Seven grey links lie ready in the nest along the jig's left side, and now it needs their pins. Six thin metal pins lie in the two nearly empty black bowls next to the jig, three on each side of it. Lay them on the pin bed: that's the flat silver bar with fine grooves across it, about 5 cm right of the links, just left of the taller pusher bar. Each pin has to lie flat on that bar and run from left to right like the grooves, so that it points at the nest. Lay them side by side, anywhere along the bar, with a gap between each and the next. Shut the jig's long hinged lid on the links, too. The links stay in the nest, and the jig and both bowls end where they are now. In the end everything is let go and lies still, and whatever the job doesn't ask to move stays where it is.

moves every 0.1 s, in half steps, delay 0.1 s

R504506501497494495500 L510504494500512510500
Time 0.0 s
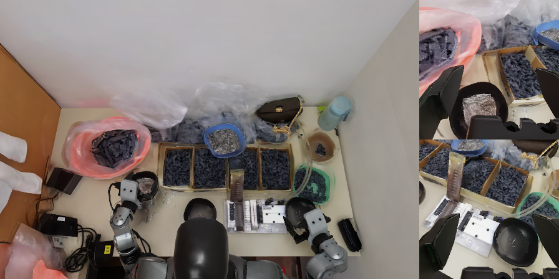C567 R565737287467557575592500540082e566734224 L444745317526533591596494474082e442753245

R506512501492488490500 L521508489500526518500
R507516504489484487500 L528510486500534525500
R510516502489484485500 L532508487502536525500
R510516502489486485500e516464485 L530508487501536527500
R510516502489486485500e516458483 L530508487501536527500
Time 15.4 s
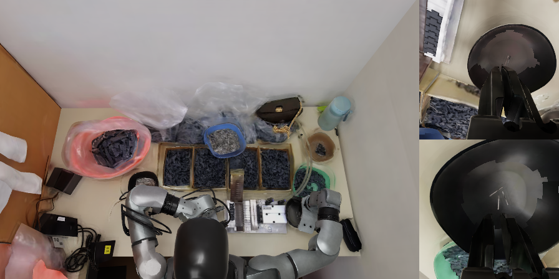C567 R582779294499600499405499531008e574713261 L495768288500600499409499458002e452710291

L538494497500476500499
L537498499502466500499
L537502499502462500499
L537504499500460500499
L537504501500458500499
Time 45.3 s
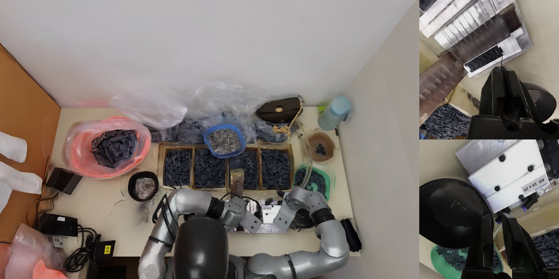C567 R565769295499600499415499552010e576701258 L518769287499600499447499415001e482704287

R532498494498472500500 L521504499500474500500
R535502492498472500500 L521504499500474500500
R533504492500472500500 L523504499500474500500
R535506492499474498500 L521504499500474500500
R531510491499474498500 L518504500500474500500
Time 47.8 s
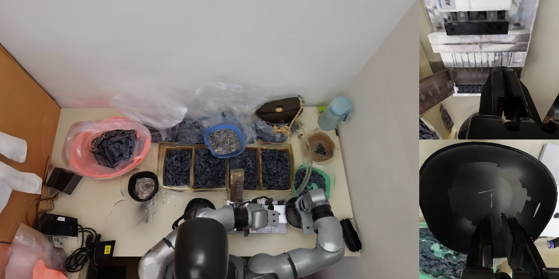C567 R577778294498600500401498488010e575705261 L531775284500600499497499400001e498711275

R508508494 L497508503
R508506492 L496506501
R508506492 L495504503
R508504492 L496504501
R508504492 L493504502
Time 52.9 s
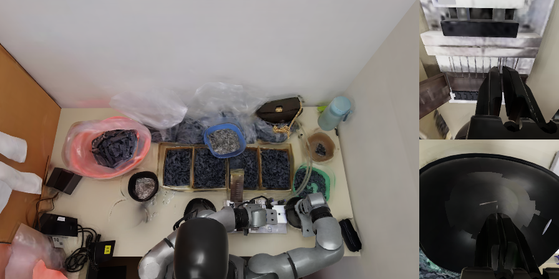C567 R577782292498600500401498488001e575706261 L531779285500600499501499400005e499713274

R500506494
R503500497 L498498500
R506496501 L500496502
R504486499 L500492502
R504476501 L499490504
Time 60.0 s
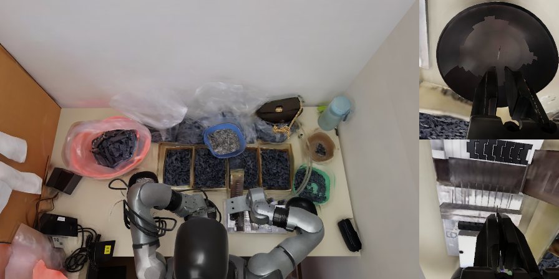C567 R535774294500600498491502600001e567716273 L488775290500600499405499469010e456695290

R491506502501510502499 L501512496500512500500
R491506504502510500499 L499512496498512501500
R493506502502510500499 L499512496498510501500
R493506502500510500499 L500512494498510501500
R496504501500508500499 L500510494500508500500
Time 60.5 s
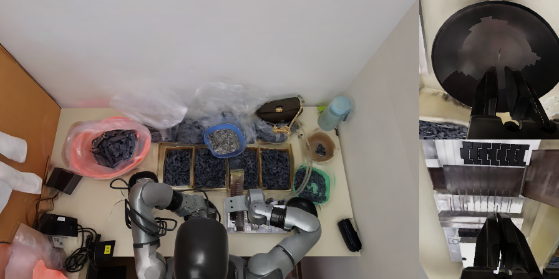C567 R534776294500600498498502600001e566718273 L488777291500600499403499475010e457696290

R495502503 L500508494500506500500
R495500503 L499506496
R494500500 L499504496
R494498500 L501504496
R494498500 L501504496
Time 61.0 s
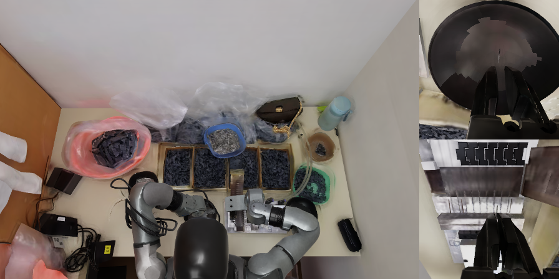C567 R534777294501600498501502600001e565719273 L488778291500600500403500477010e457697290

R494498500 L501502496
R496498501
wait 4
L500502498
L501506496
R501502502 L503508497
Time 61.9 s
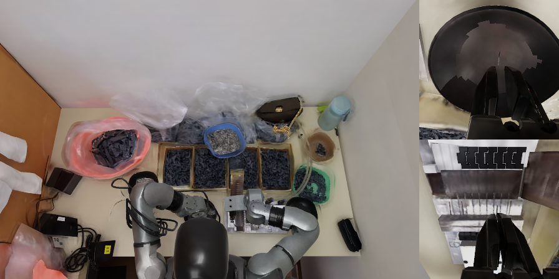C567 R533776294500600498501502600001e565719274 L488779290500600499403499478010e458697291

R501504502 L503510497
R501504502 L503508497
R501506502 L500508498
R501506502 L500508500
R501506502 L500508502
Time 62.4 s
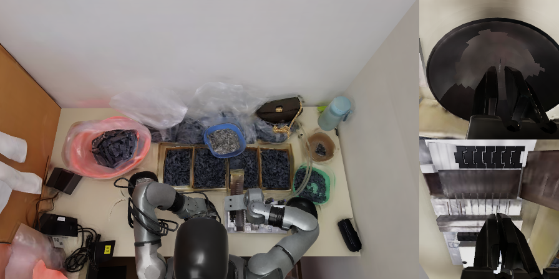C567 R533777295500600499501501600001e565720274 L489780289500600499402499478010e459699291

R501506502 L500508502
R502506500 L500508502
R502508500 L500506502
R502510499 L500506502
R502510499 L500506502
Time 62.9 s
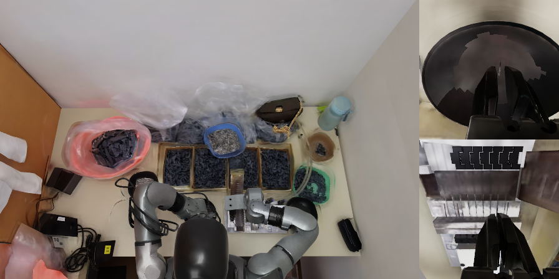C567 R533778295500600499501501600001e564720274 L489782288500600498402499478010e459700291

R502510499 L498506501e491512502
R502510499 L498506501e489512501
R503508497 L496506499
R503506497 L494506499
R502504499 L494506499
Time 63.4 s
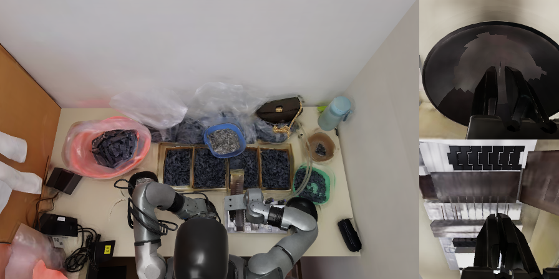C567 R533779296500600499501501600001e564721273 L489782288500600499402499479010e458701291

R502504499 L494506499
R502504499 L494506499
R503504497 L496506499
R502502499 L496506499
R502502499 L494506499
R502502499 L494506499
R502502499 L494506499
R501502496 L494506499
L496506499
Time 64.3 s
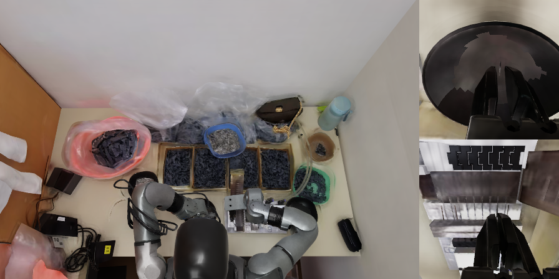C567 R533779296500600499501501600001e564721273 L489782288500600499402500479010e458701291

R503502497 L496506499
L494506499
L494506499
R502502499500500500514 L494506499498498501490
R502502499500500500507 L496506499498498501490
L500506500
L502506500
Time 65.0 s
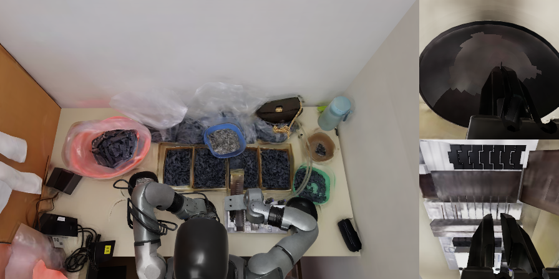C567 R533779296500600499500501600007e564721273 L488782288498600498402498479001e457700291

R501502496 L502506499
R501502496 L502506500
R501502496 L502506500
R500500498 L504502501
R498498500 L506496501
R500494498 L506486501
R500492500 L506476501
R498490500 L504472501
R496482501 L505470497
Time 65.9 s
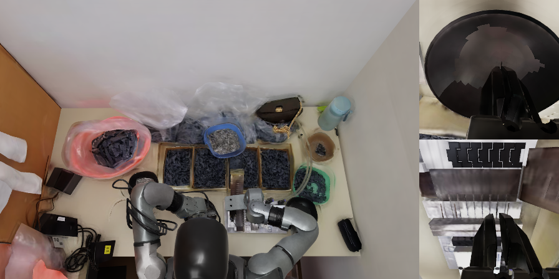C567 R533779295500600499501501600006e565721273 L488779290499600500402499478001e457699291

R498476501 L507468496
R500474502 L507466496
R497480503 L505474495
R499478504 L509474496
R501474504 L513472497
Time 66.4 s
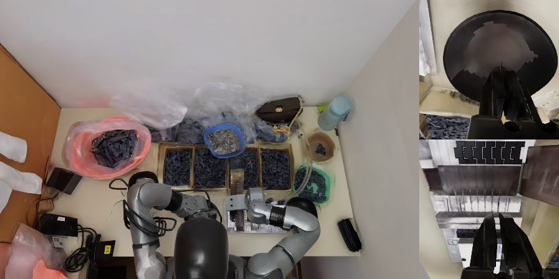C567 R534776295501600498500502600006e565719273 L489773290499600500402499478001e456695290

R501468504 L517468498
R499474504 L513474497
R497482503 L509484498
R495490505 L504492499
R495492505 L502494499
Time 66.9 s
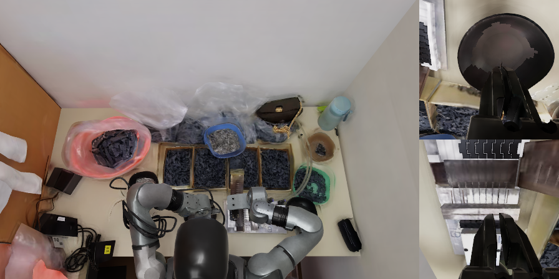C567 R535773295501600498500502600006e566716273 L491769289499600499402499478001e456692289

R497492505 L502496499
R497492505 L502496500
R497494503
R498496501
hold
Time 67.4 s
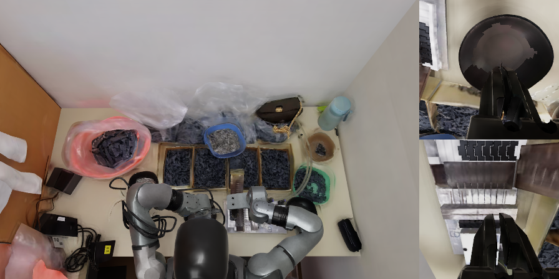C567 R535772295500600499500501600006e566716273 L491769289499600499402499478001e456692289

hold
hold
hold
R513498499500500500505 L508496500500496500500
R523496498500498500505 L518494500500492500500
R524496496 L520494501502492500500
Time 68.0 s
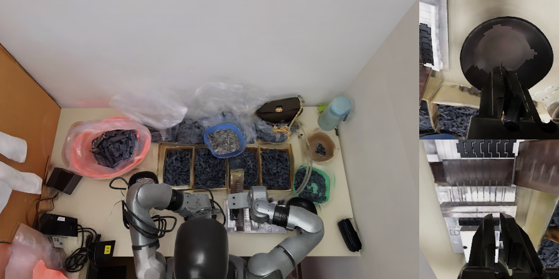C567 R537771296501600499502501600010e568715272 L493768288500600498403499477001e457692289

R522498495500494502500 L524496504502484499500
R524498494500492502500 L524498504502478499500
R524500494500492502500 L524500504500478500500
R522500495500492502500 L524502502500476500500
R524500496500492502500 L526502502500476500500
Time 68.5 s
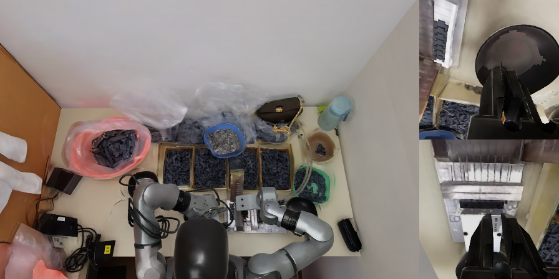C567 R543770294500600499498501600010e572712267 L497767289500600499406499466001e461692289

R526500496500494502500 L522502501500476500500
R526500496500494502500 L524502502500476500500
R526500494500494502500 L524504502500474500500
R526500496 L524504502500476498500
R526500496500494502500 L524502504500476498500
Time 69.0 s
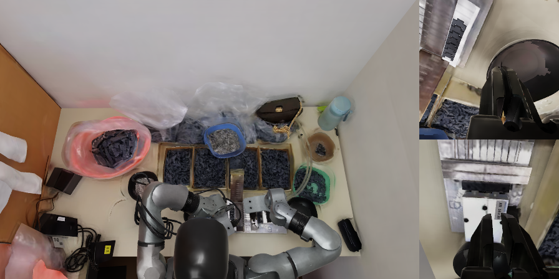C567 R549770293500600499494501600010e574708262 L502768289499600498413498451001e467694290

R528500495500494502500 L526502502500476500500
R526500494498494500500 L524502502500478500500
R526502494500494500500 L524504504500476498500
R528502495500494502500 L524504504502474499500
R531502493 L524502502502476500500
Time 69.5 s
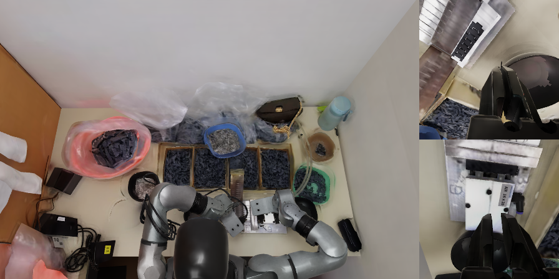C567 R555769293500600499489501599010e576704257 L508768289500600499422499437001e471697290

R526500496500494502500 L524502502500476500500
R530500495 L526502502500474500500e519526499
R528500495498496500500 L524502504500476500500e516524500
R531502493498496501500 L523500506502476499500
R531502491498494501500 L525500508502476499500
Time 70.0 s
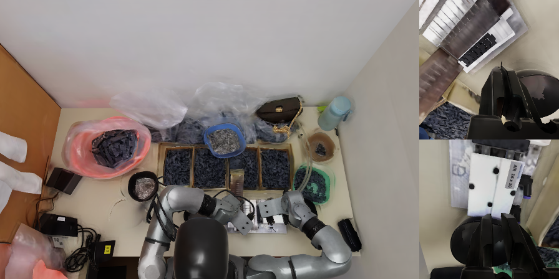C567 R561769292499600500484500599010e577701254 L513769289499600499435499424001e477701289

R531502491 L524502502500478498500
R531502491498496501500 L524502502500476500500
R533502490498496500500 L524502502500474500500
R533502490 L522502503500476500500
R533504490498496500500 L522502503500476500500
